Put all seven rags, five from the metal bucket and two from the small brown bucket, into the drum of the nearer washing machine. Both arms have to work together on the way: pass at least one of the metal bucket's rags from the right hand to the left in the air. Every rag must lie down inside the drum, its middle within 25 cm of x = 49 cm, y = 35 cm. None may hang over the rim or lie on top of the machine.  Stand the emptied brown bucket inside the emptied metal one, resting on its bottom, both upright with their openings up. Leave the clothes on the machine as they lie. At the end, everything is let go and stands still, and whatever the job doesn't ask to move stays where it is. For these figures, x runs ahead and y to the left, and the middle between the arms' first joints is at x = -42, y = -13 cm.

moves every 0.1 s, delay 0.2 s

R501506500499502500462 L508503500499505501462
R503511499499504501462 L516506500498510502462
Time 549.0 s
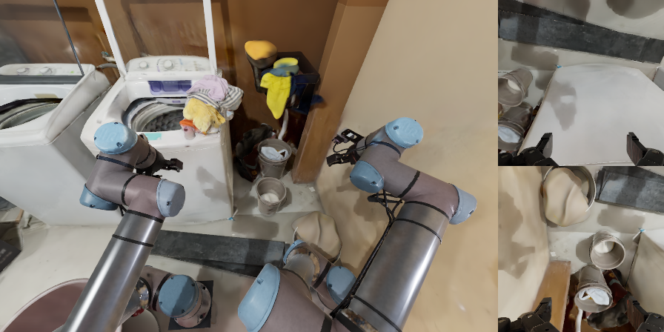C548 R587634381497586550400501492087 L418635371497588547400500494087

R506524499498508502462 L535514501496521504462
R509535498497512503490 L551521501494530506490
R513549497495517504472 L566526501492538507475
R516560497494521505489 L575530501491544508491
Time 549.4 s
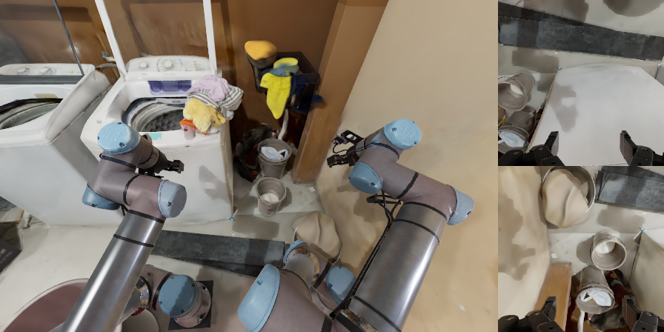C548 R588637381498587550400500495070 L421637371499589546400498502066

R518569496493524506500 L581533500490548509500
R519574496493526506500 L584534500490550509500
R519578496493526507500 L585535500490550510500
R519579495493527507500 L585535500490551510500
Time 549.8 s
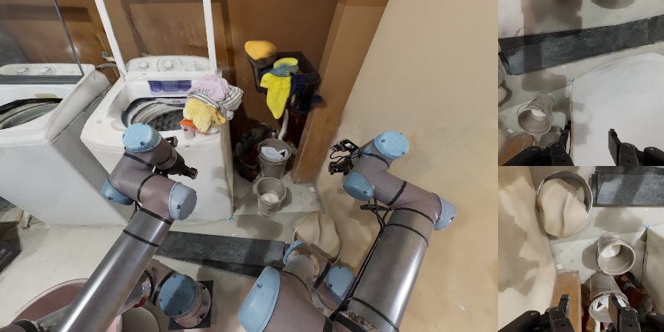C548 R592652380503589545401496514050 L441644371509592537409492540049

R519579495493527507500 L585536501490551510500
R519579495493527507500 L584537502490551510500
R519579495492527507500 L583540506490551509500
R519580495492527507500 L581543510491551509500
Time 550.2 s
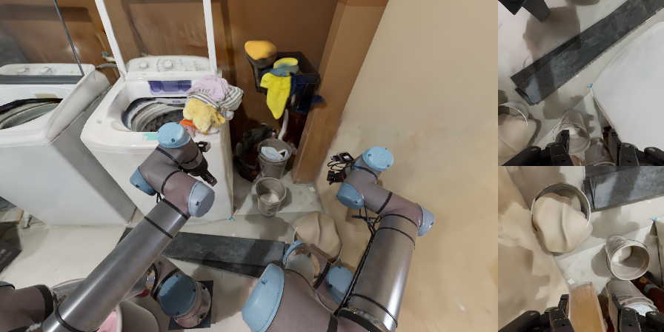C548 R597671379507592539407491536050 L461653371514596524434490575049

R519580494492527507500 L579548516492551508500
R519580494492527506500 L577552521493552508500
R519580494492527506500 L573559529494552507500
R519579494492528506500 L570565535495552506500
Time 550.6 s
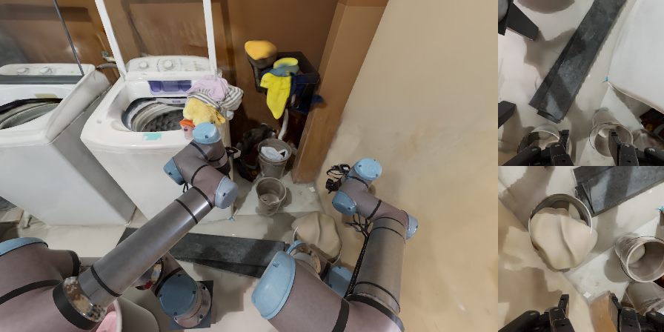C548 R601687378509594532417489554050 L478662373514598512467493594049

R519579494493528507500 L566572543496552505500
R519579494493528507500 L562578550497552505500
R520579494493528507500 L557583557498551504500
R520579494492527507500 L552586562499550503500
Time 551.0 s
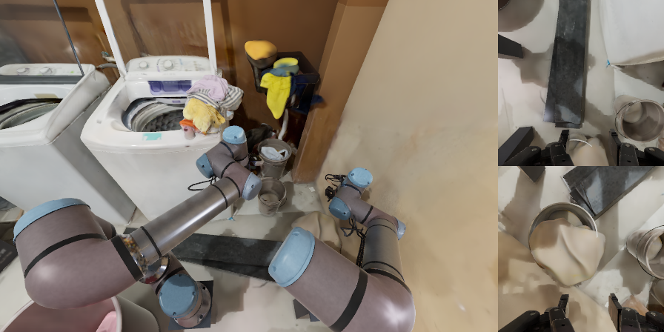C548 R606709377510597523434489574050 L497679382511599501515497599049

R519579494492527507500 L546589566500548502500
R519579494492527507500 L541591569500546501500
R519580494492527506500 L538592571501544500500
R519580494492528506500 L535592572501543499500
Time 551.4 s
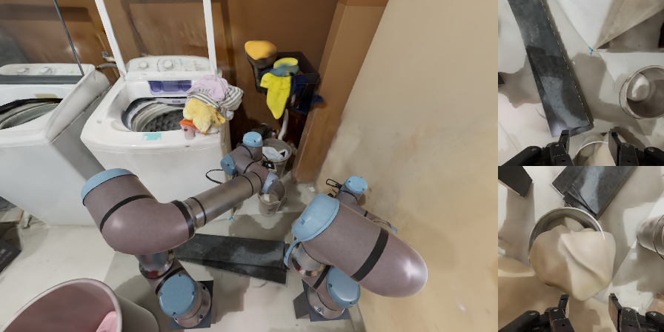C548 R611728376508599515453491588050 L509700397508600497554499584049

R519579494492527506500 L534592573501543499500
R519579494493527506500 L533592573501542499500
R517573495493525506500 L533593573501542499500
R516566496494523506500 L533593573501542499500
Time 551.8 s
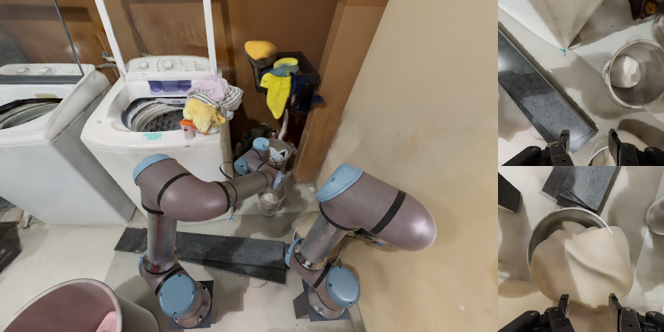C548 R615744375506600508472494596050 L517719412507600495578498563049

R513554497495519505500 L533593573501542499500
R511543497496515504500 L533593573501543500500
R507529498497510502500 L532591572501542500500
R505518499498506501500 L531589570501541500500
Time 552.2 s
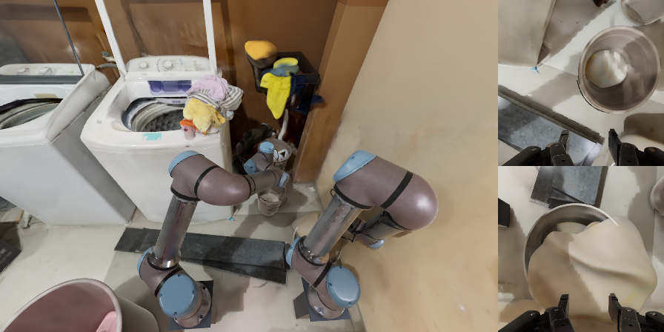C548 R619760374502600502491498600050 L525741429505600493595497532049

R503510499499503500500 L526576559501535500500
R502505500 L521564549500529500500
R501502500 L514544533500519500500
L508528520500512500500
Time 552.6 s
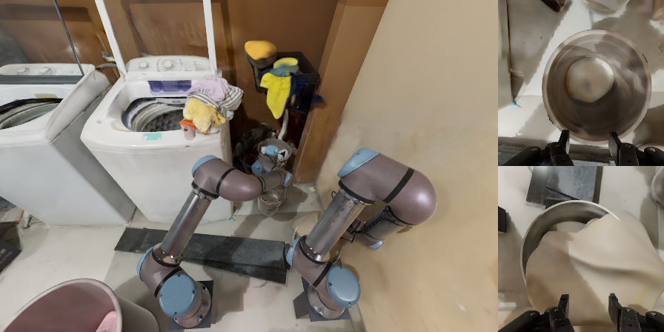C548 R620766373500600500498500600050 L534763447503600493600497496049

L504516511500506500500
L501508506500503500500
L500504503
L499502502
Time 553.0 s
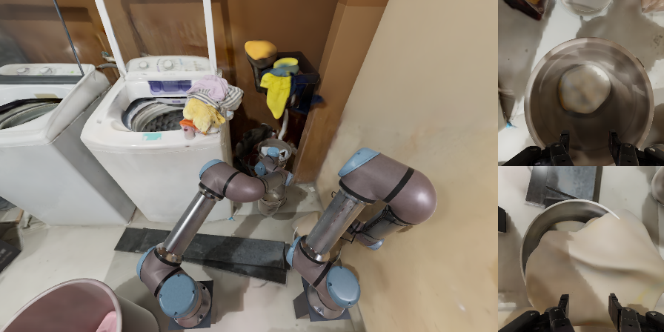C548 R620766373500600500498500600050 L536769452503600492599496487049

hold
hold
hold
hold
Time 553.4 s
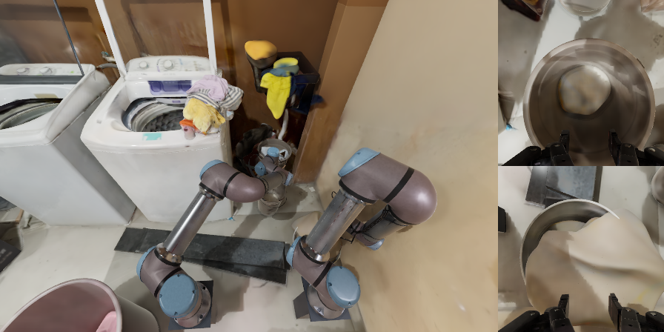C548 R620766373501600500498500600050 L536770452502600492599496486049

hold
R499511502 L501511500500502500500
R497522503 L502521501500504499500
R496538504500501500500 L503542502500505499500
R496550504 L504559503500506498500
R497549503 L504574503500504498500
R498545502 L503585502500503498500
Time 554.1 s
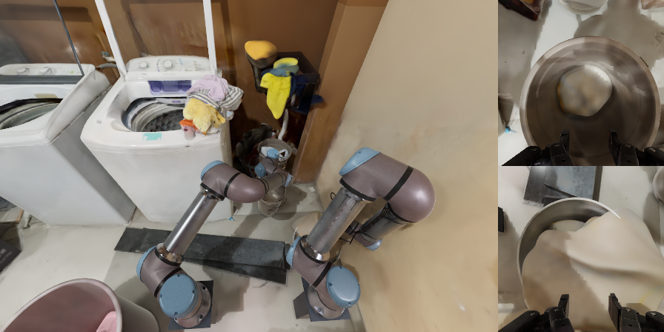C548 R620772374501600500498500600050 L536777453502600492598496483049

R498537501 L502592501
R499531501 L501596500
R499522500 L501589500
R499514500 L501582499
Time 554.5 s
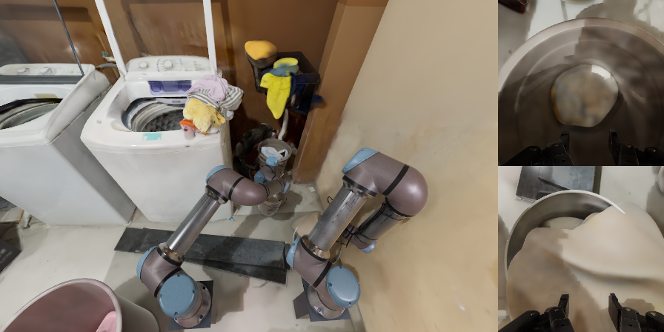C548 R619782375501600500499500600050 L537797453503600492598495481049

R499508500 L501565499
R499505500 L501552499
R500503500 L501539500
L501531500
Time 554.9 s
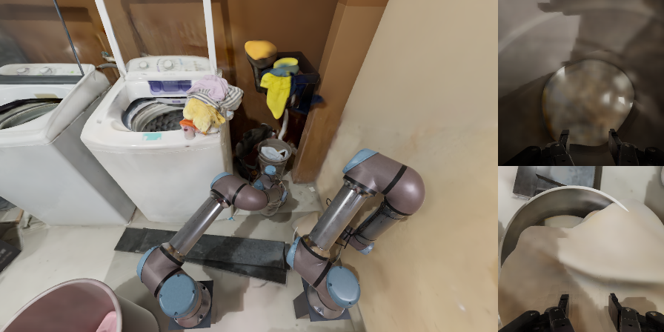C548 R619785375501600500499500600050 L536816453503600492598495480049

L501521500
L501514500
L501508500
L501504500
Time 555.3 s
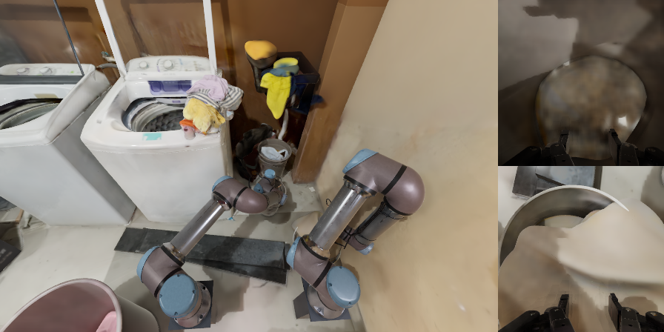C548 R619786375500600500499500600050 L536823453503600492598495480049

L502502500
hold
hold
hold
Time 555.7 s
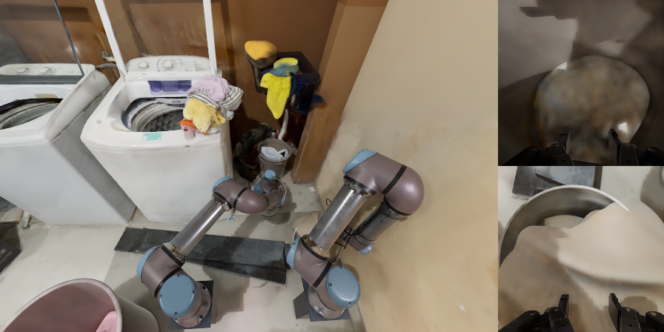C548 R619786375500600500499500600050 L537824453504600492598495480049

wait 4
L500501499
L500502499
L500503499
L500504499
L500505499
L500504499
L501504500
L500504500
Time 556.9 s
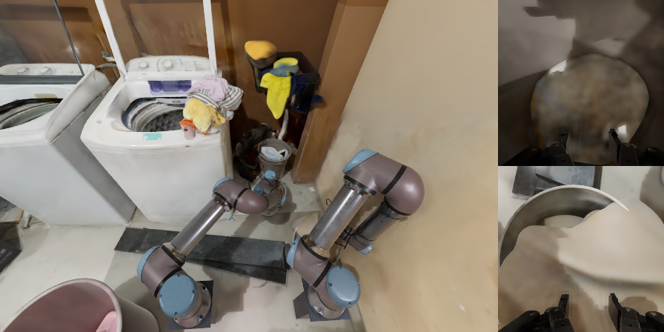C548 R619786375500600500499500600050 L537825453504600492598495480049

L500504500
L500504500
L500504500
L500504500
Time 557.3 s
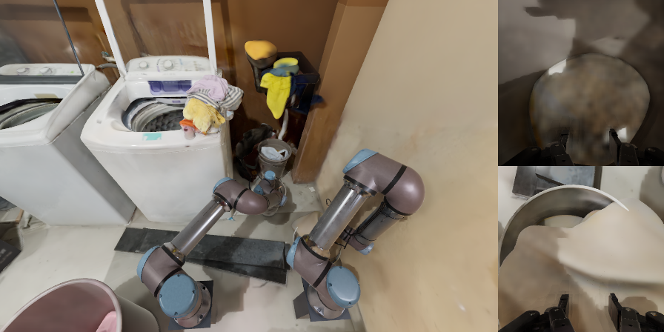C548 R619786375500600500499500600050 L537826453504600492598495480049

L500504500
L500504501
L500504501
L500504501
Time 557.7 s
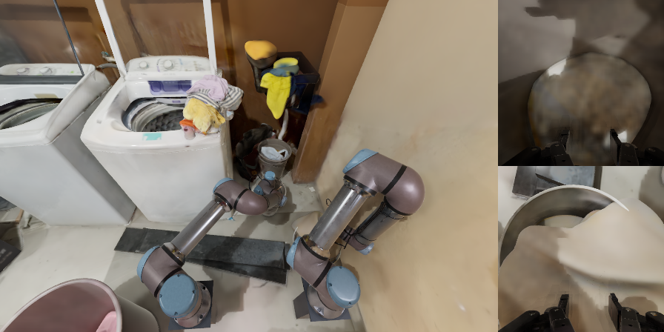C548 R619786375500600500499500600050 L537827453504600492598495480049

L499505500
L500500500
L500500500
L500499500
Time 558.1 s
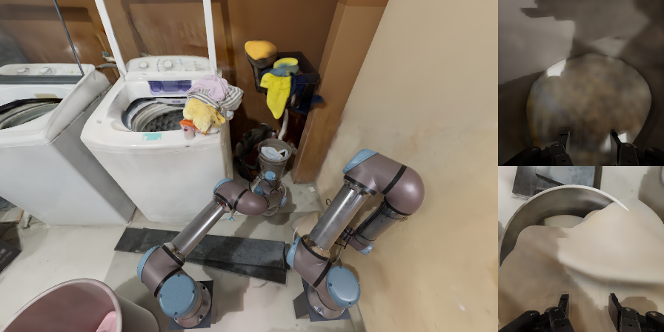C548 R619786375500600500499500600050 L538827453504600492598494480050

L499498499
L499498499
R500501500 L499498499
R499502500 L499498500
R499503500
R499504500
R499504500
R499504501
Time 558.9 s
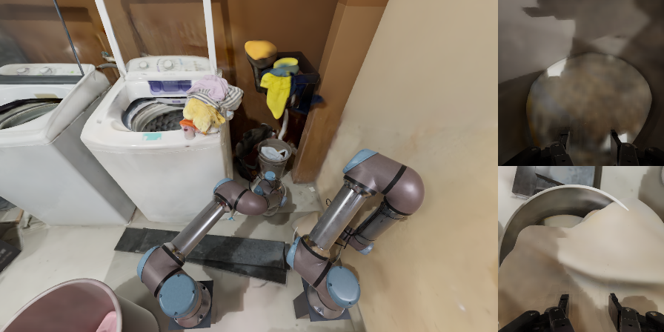C548 R619786375501600500499500600050 L538827453504600492598495480050

R500503501
R500503501
R500504501
R500504500
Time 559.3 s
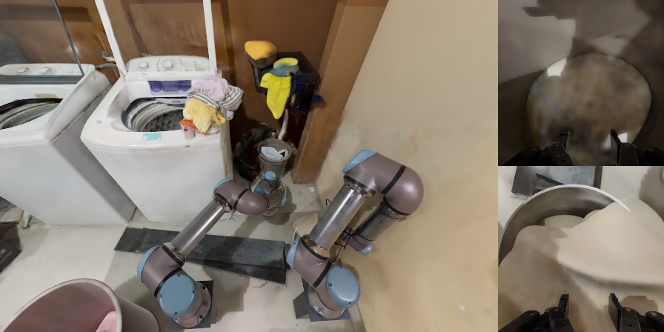C548 R619787375501600500499500600050 L537827453504600492598495480050

R500504500
R500504500
R500504500
R500505500
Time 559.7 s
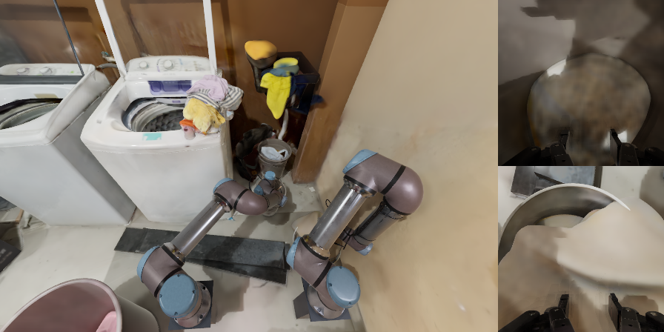C548 R619788375501600500499500600050 L537826453504600492598495480050

R500505500
R500505500
R500505501
R500505501
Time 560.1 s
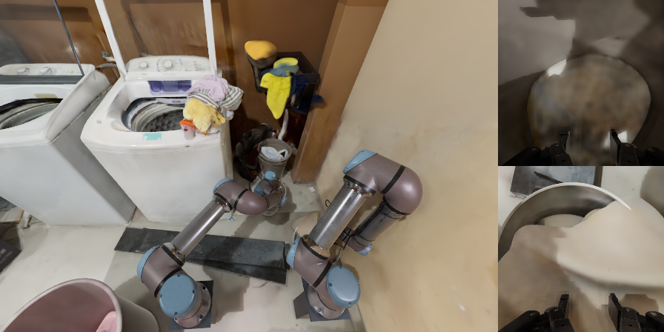C548 R619789375501600500499500600050 L537826453504600492598495480050

R500504501
R500504500
R500500500
R500500500
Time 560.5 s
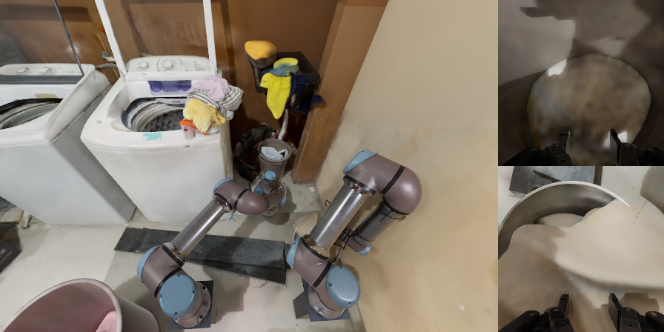C548 R619790375501600500499500600050 L537826453504600492598495480050

R500499500
hold
R500499500500500500468 L500501499500500500467
R500499500500500500468 L500500499500500500468
R500499500500500500468 L500500499500500500468
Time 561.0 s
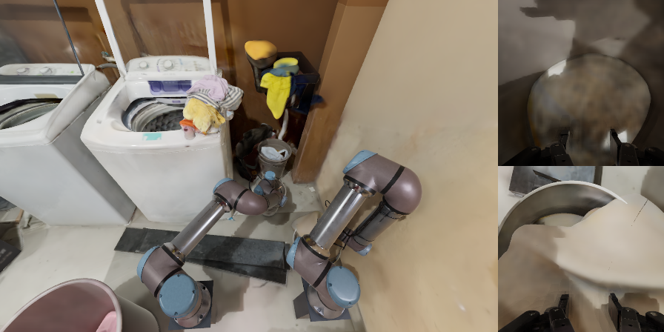C548 R619790375501600500499500600050 L537826453504600492598495480050

hold
R500499500500500500477 L500500499500500500481
R500500500500500500494
hold
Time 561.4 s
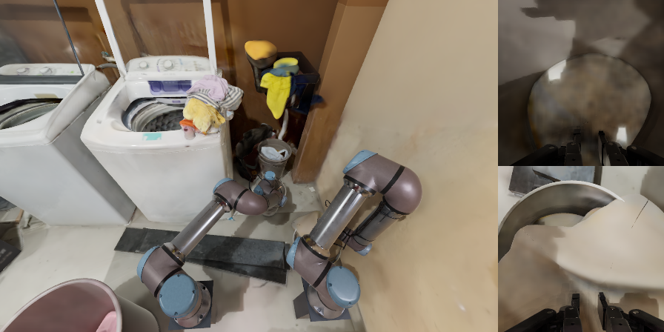C548 R619790375501600500499500600021 L537826453504600492598495480019

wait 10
L500501500
R500500500 L500502500
R500499500
hold
R500499500500500500482 L500502500500500500482
R500499500500500500482 L500502500500500500482
R500499500500500500482 L499502499500500500482
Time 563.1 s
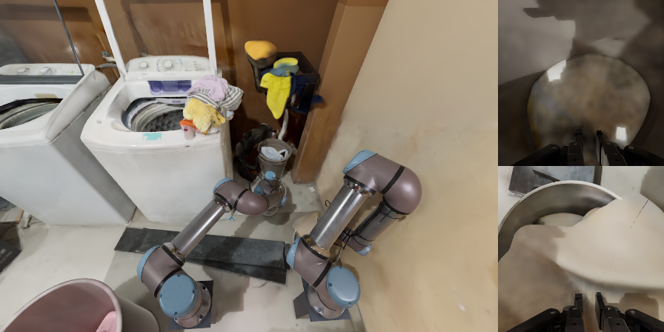C548 R619790375501600500499500600018 L538826453504600492598494480017

L499502499
R500500500500500500490 L499502499500500500491
R500500500500500500490 L499501499500500500491
R500500500500500500490 L499501499500500500491
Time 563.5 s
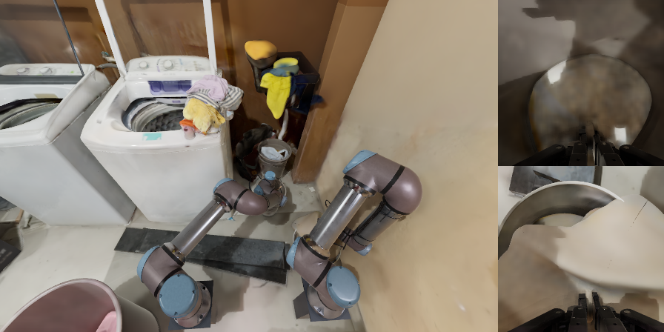C548 R619790375501600500499500600009 L538826453504600492598494480009

hold
hold
hold
hold
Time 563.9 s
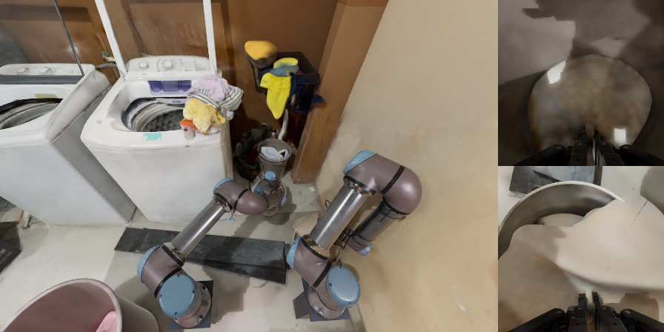C548 R619790375501600500499500600009 L538827453504600493598494480009

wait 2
L500491500
L499483500
L499462500
L500442501
L501419502
L500403502
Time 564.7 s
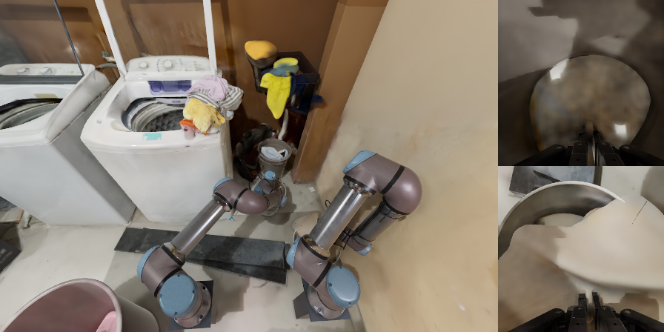C548 R619790375501600500499500600009 L537824452504600492598495480009

L500392501
L499386501
L499383501
L498381501
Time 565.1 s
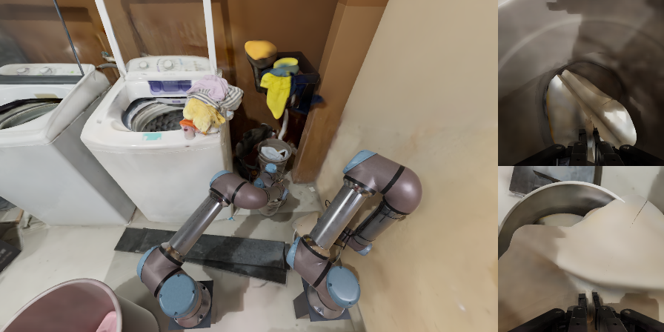C548 R619790375501600500499500600009 L537804453504600492598495480009

L498381501
L498380500
L498387500
L499394500
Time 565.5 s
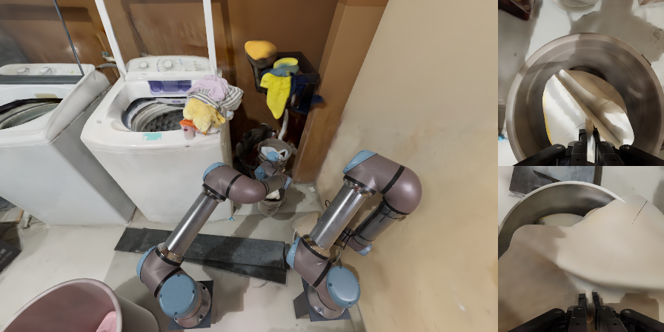C548 R619790375501600500499500600009 L537776453504600492598495480009

L499413500
L499429501
L499450501
L499468501
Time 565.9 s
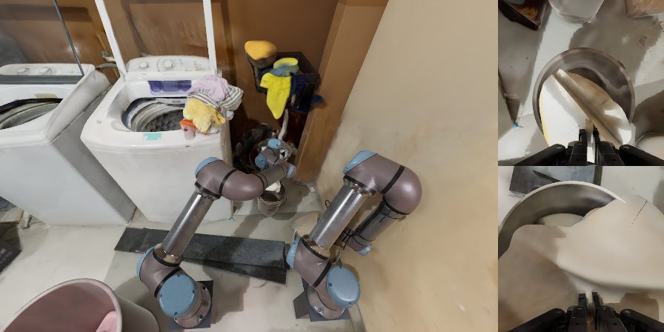C548 R619790375501600500499500600009 L537752453504600492598495480009

L500480501
L500487501
L500491501
L500493501
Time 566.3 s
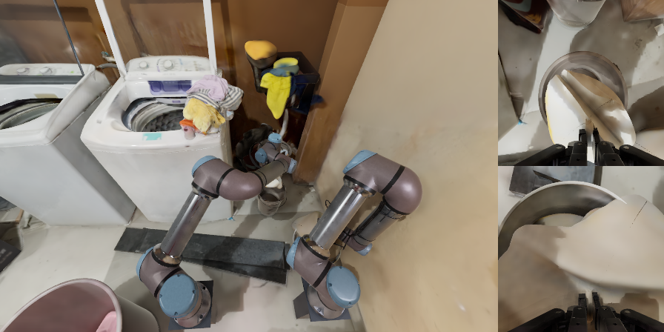C548 R619790375501600500499500600009 L537744453504600492598495480009

L500496501
hold
hold
hold
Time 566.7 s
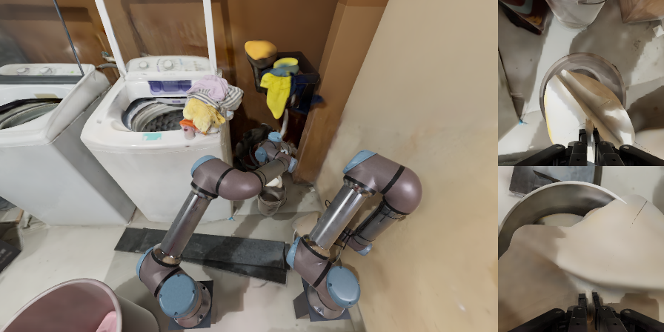C548 R619790375501600500499500600009 L537742453504600492598494480009

L500502500
L500502500
L500502500
L500502500
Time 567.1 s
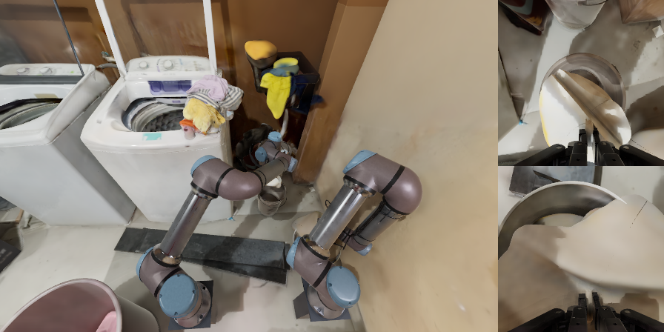C548 R619790375501600500499500600009 L537742453504600492598494480009

hold
hold
L500502499
hold
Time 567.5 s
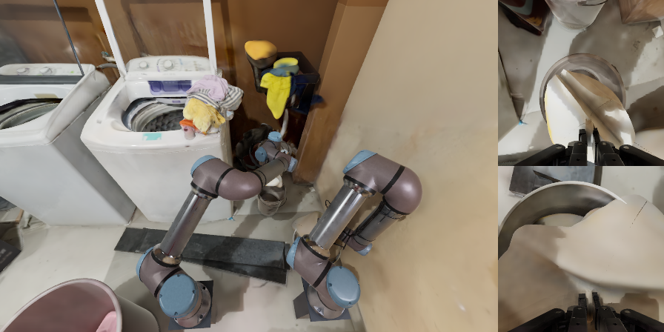C548 R619790375501600500499500600009 L537742453504600493598494480009

hold
hold
hold
L498490494
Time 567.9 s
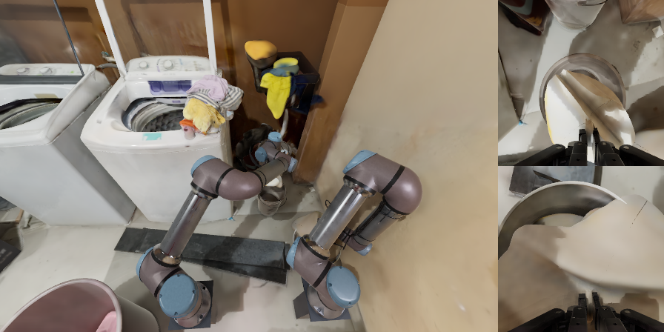C548 R619790375501600500499500600009 L537742453504600493598494480009

L495480488
L490458475502499500491
L486435464503499499491
L481419454504498499491
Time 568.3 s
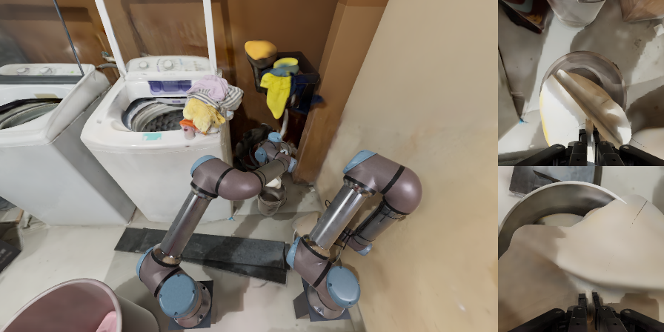C548 R619790375501600500499500600009 L536740451504600492598495480009

L478408447504498499491
L476401443504498499491
L475398440504497499491
L474397438504497499491
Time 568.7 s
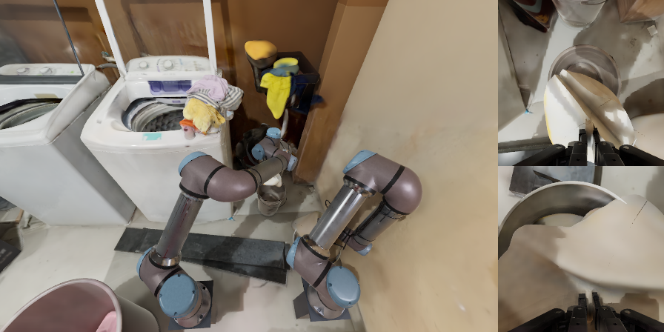C548 R619790375501600500499500600009 L532724442505600495598494482009

L474397438505497499491
L474397437505497499491
L473397437505498500491
L470397438505498500491
